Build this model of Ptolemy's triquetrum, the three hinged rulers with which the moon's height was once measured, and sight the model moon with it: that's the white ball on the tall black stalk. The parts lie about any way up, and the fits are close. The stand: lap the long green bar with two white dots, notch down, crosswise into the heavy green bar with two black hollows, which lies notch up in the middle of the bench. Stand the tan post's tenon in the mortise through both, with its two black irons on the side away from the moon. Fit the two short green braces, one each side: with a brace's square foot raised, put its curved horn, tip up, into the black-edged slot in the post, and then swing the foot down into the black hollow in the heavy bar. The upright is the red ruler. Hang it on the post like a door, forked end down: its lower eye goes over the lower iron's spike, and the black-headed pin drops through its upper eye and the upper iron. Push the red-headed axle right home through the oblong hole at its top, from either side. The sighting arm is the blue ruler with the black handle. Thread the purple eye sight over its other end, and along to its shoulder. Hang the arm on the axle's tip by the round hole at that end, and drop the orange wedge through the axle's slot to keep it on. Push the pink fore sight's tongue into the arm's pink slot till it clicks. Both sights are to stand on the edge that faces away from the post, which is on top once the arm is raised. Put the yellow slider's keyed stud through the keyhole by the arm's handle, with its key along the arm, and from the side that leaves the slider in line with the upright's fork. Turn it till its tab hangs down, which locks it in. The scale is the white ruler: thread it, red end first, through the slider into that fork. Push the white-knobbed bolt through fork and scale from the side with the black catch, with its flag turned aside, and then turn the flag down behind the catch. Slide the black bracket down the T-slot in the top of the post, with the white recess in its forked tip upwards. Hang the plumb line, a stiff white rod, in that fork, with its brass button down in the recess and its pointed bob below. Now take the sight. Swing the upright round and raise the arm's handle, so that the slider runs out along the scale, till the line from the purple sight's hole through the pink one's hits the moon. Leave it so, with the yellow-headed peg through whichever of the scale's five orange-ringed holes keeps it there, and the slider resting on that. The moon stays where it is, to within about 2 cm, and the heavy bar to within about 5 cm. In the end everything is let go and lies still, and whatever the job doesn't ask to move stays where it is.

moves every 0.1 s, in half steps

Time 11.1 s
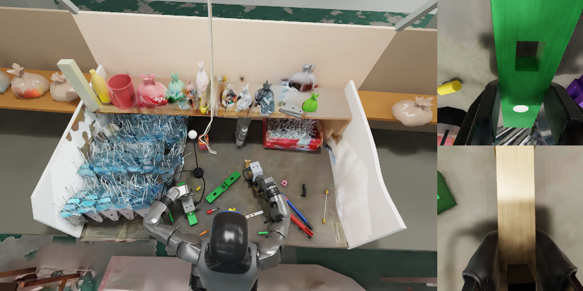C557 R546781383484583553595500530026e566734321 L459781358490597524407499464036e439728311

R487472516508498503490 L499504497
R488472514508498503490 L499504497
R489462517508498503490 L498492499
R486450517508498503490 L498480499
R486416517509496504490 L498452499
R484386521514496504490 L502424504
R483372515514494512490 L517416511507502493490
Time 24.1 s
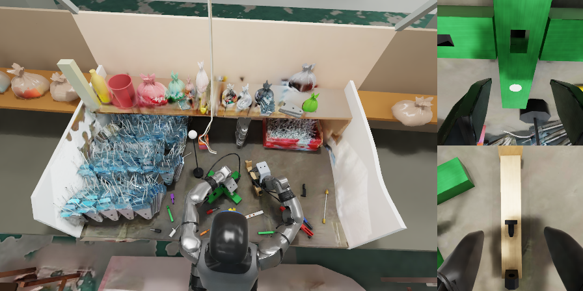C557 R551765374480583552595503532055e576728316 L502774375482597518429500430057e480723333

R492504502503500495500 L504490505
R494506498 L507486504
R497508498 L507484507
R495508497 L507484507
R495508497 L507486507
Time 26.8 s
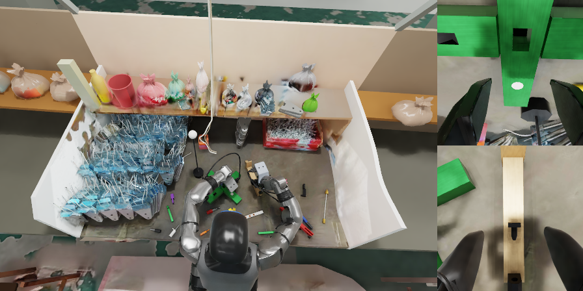C557 R549766374482582554595500532055e575729316 L502773375482597519428500430057e480722333

L502496501
hold
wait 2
R498508503
R497514508
R496530517498502499500
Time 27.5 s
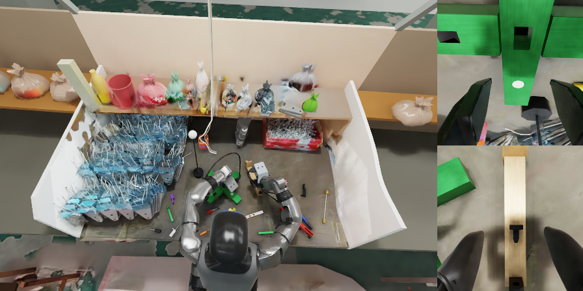C557 R549768375481583553595501532055e574729317 L502772376482597519428501430057e480722333

R496540524
R496546528
R497544534
R496536531
R500528529
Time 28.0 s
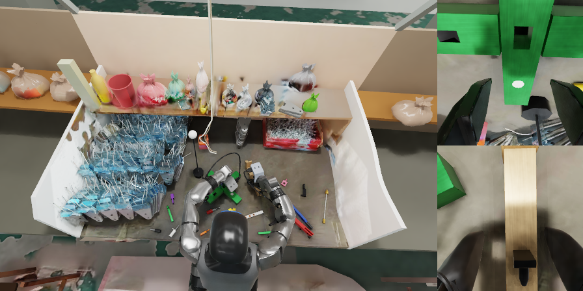C557 R547778380482583552595502531055e569732319 L502772376482597519428501430057e480721333

R501516520
R502510516
R502502508502500497460
R500496507502500497460
R499494504501500498460
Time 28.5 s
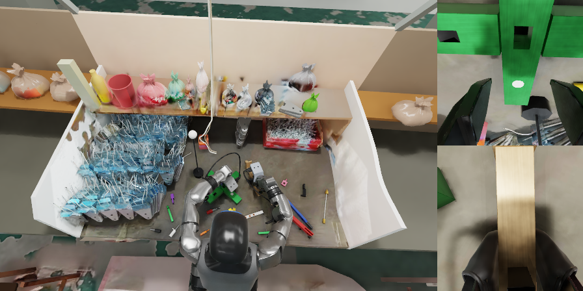C557 R547781382483583552595500530026e567732320 L502772376482597519429501430057e480721333

R498494503501500498475
R498494503501500498475
R498494503503498499475
R496494502
R498492503
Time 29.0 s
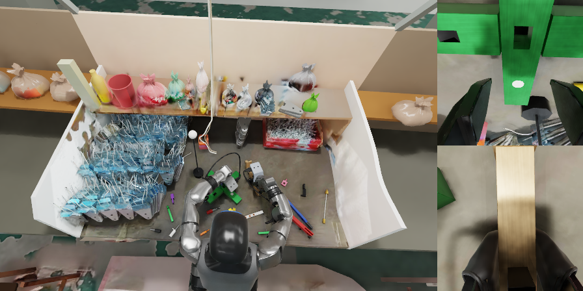C557 R547781382483584552595500530026e567732320 L502772376482597519429501430057e480721333

R498494503
R498494503
R498494503
R498494503
R499494504
R499494504
R499494504
R499494504
R499494504
R501494503
R501494503
R501494503
R499484504 L496500502499504497500
R499472504 L492500504502508494500
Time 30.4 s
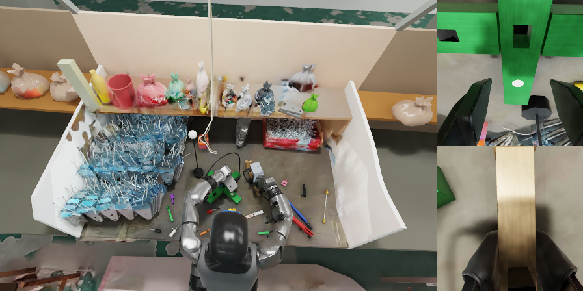C557 R547781382484584552595499531026e567731321 L502772376483597519428502431057e478721333

R498440503 L483496511508520484500
R495412504 L475496512513530477500
R488394504509490494490 L467494510521542468500
R482392502514478486490 L466490508529550464500
R477412502520468477490 L468486501533552462500
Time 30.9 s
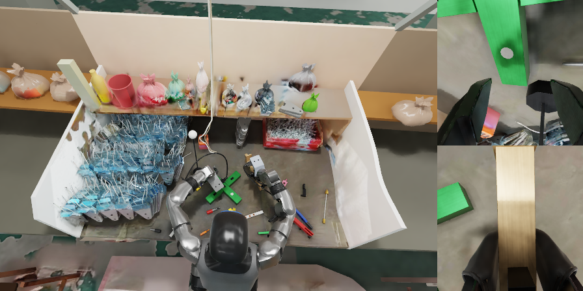C557 R547764383485582555593493536026e568724322 L492770380506594533419524446057e461719330

R476434503523464472490 L476482493534552463500
R479456503525462466490 L479482488531546468500
R478462507528462466490 L480484487529540471500
R477466509529460467490 L486486488523532477500
R475468510529460467490 L488490490517524482500
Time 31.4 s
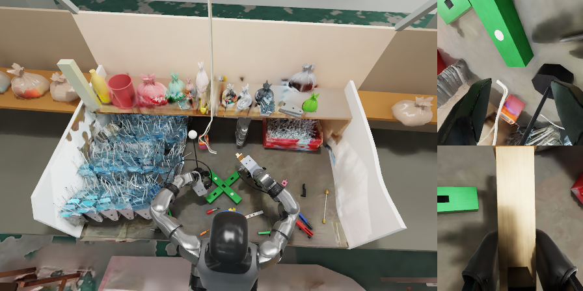C557 R541755382485576563574467558026e570719321 L485766379539579547417552481057e446718321

R476470511531462468490 L494494491510516488500
R476470511531462468490 L493498493506510492500
R478470512531462468490 L496502495502504497500
R476468511532460466490 L497504498
R476470511534460467490 L497504498
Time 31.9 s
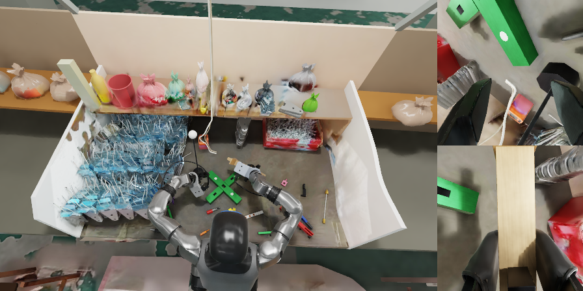C557 R536751383481567571539438568026e572715320 L484764378547574548419558490057e444718319

R477470509534462467490 L498504499
R477470509533462469490 L498504499
R476468508533462469490 L498506499
R476466508534462467490 L498506499
R477466506534462467490 L498506499
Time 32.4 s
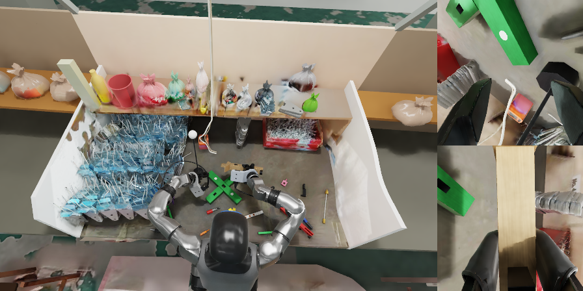C557 R530749382473559576501421562026e573712318 L484764378547574548419558490057e444718319

R477466506534462467490e506494494 L499506497
R478468505535462468490e506496494 L499506497
R476466503536462467490 L499506497
R477468502534464467490 L499506497
R474466502535464468490 L499506497
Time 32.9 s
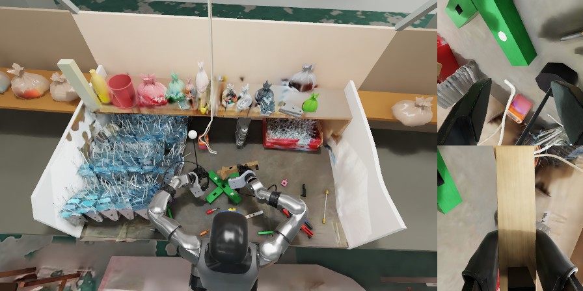C557 R525746380463552577464416540026e574710317 L484765378547574548419558490057e444718319

R477466502535464468490
R478466500536466467490
R477466502535466468490
R477466499535466468490
R478466500535466468490
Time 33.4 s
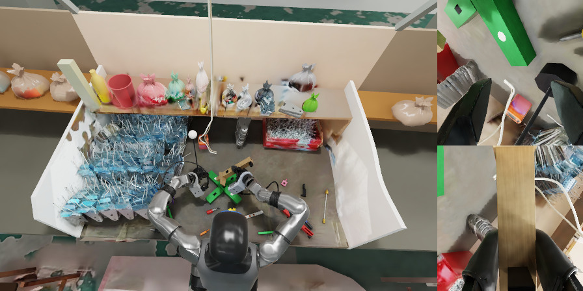C557 R520743378455549575437423512026e574706316 L484765378547574548419558490057e444718319

R480464501535466468490
R478466500535466468490
R478468500535466468490e499494497
R478468500537468469490e498494499
R476466501537468469490
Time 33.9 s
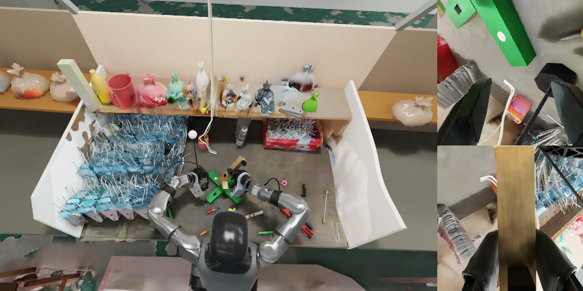C557 R514741374446547570419447474026e573703316 L484765378547574548419558490057e444718319

R476462501537468469490
R477468499535468468490
R477474499535468468490
R477478499534468470490
R477480499534468470490
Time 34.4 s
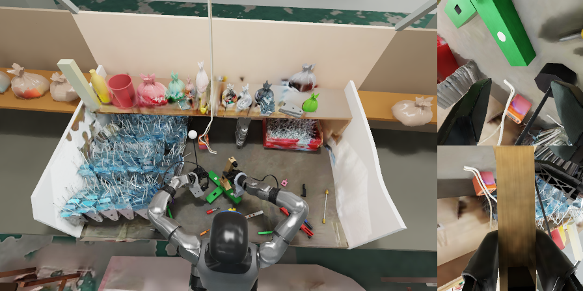C557 R509739371441549564421478443026e570699316 L484765378547574548419558490057e444718319

R480486501532472473490
R481494504530474477490
R486508507522484485490
R490518512516492494490
R495512516512498503490e501526513
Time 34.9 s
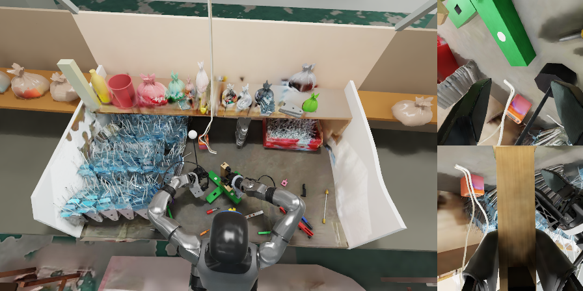C557 R506745369439553559429498429026e568699318 L484765378547574548419558490057e444718319

R497502515510502507490e504524508
R496482517511502509490
R490470515511502509490
R492470516509502508490
R493472514509502508490
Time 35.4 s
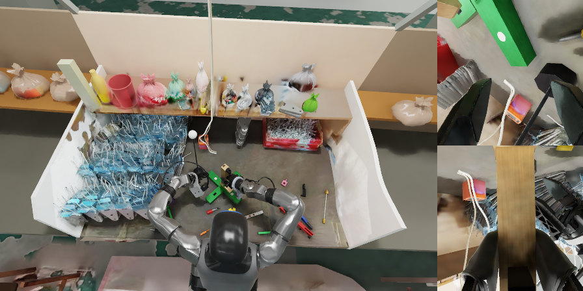C557 R507748370440553560429499430026e568702319 L484765378547574548419558490057e444718319

R491474513508502510490
R491474513508502510490
R491472513508502510490
R491472513508500510490
R491472513508500510490
R491474518511502509490
R488474521514504512490
R488474521516504513490
R490470522514504514490
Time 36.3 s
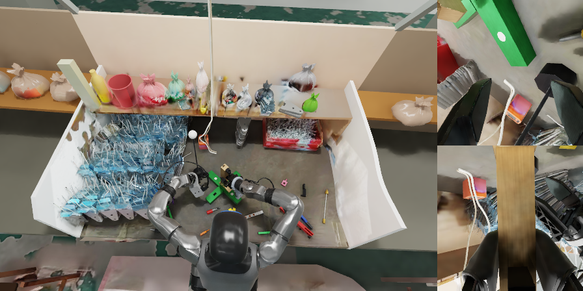C557 R507748370440550562429500430026e568703319 L484765378547574548419558490057e444718319

R491470521514502512490
R491470518511502509490
R492470516509502508490
R491472513508502510490
R492472512508502510490
R491472513508502510490
R492472512508502510490
R492472512508502510490
R492476512507502512490
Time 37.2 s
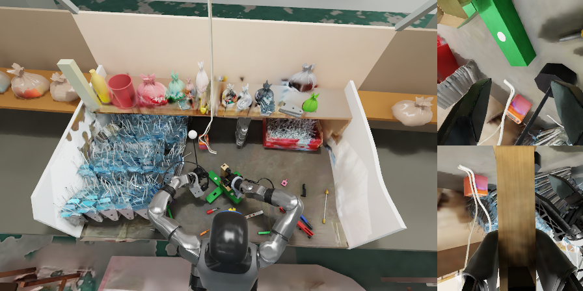C557 R506748371440549563428501430026e568704320 L484765378547574548419558490057e444718319

R492478512506504513490
R492480512507502512490
R491480511507502512490
R490480512508502510490
R490480512508502510490
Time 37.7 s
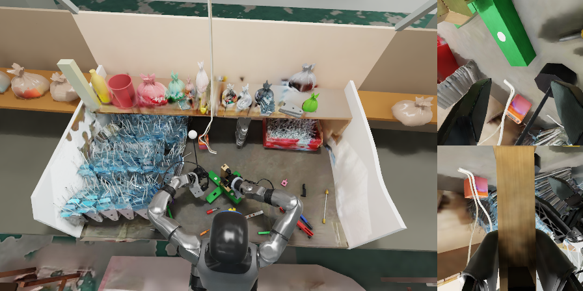C557 R506750371439549563427499431026e568705320 L484765378547574548419558490057e444718319

R492480512509500508490
R494482513509502508490
R494486513507502507490
R494488513506502509490
R497492512504502508490
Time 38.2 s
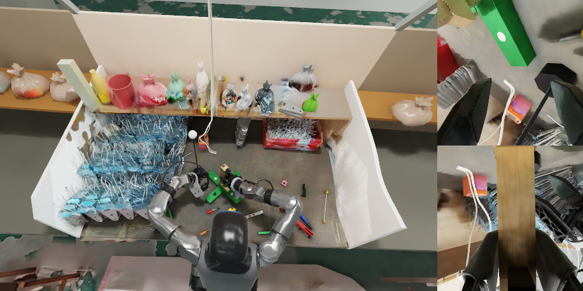C557 R506750371439547564428499431026e568706320 L484765378547574548419558490057e444718319

R498496511506502506490
R496496509504500505490
R497500508
R500500500500500500490
hold
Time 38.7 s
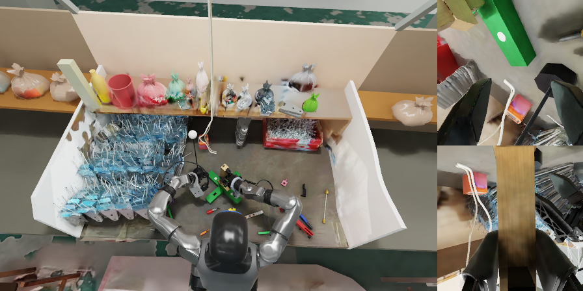C557 R506750372438545564428500431026e568706320 L484765378547574548419558490057e444718319

hold
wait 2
R501494503
R499488502
R502492501497500498490
R504496501496500495490
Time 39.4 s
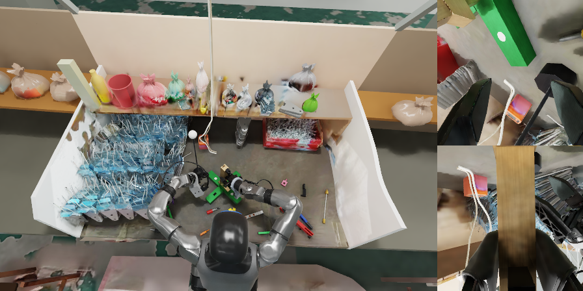C557 R506750371439548563428500431026e568705320 L484765378547574548419558490057e444718319

R503496502
R502494504
R499490504
R499490504
R499490504
R499490504
R499490504
R499490504
R499494504
R499498504
R499500504
R499502504
R498506503
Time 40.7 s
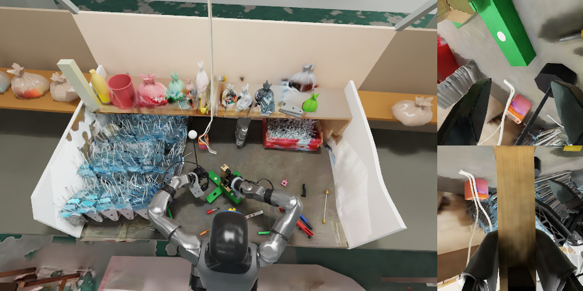C557 R507751371440550563428500431026e568705320 L484765378547574548419558490057e444718319

R498508503
R498510503
R499510502
R499506502
R499504502
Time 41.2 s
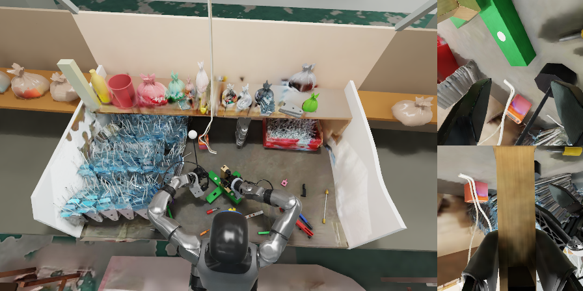C557 R506752371440550563428500431026e567706321 L484765378547574548419558490057e444718319

R498508503
R498510503
R498510503
R499504502
R499504502
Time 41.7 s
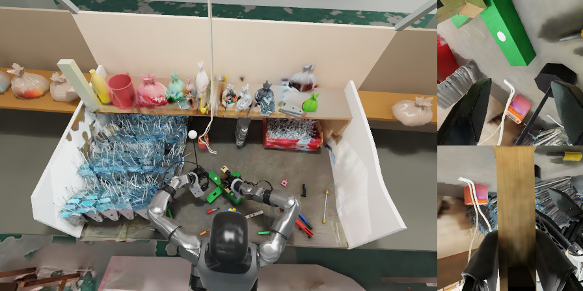C557 R506754371440550562428500431026e567708321 L484765378547574548419558490057e444718319

R499506502
R499510502
R499510502
R499506502
R499506502
